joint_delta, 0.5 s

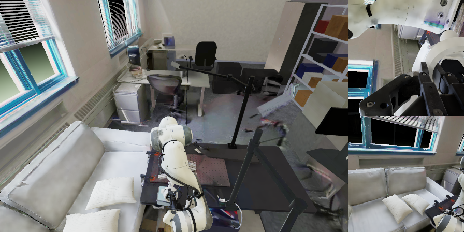R joints 98 37 6 -103 -10 62 80, -37 323 524, 35 -92 -20, -19 14 -97, 10. Camera -103 888 1506, 6 -81 -59, -100 -7 0

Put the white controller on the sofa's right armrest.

R355449393443387570362490
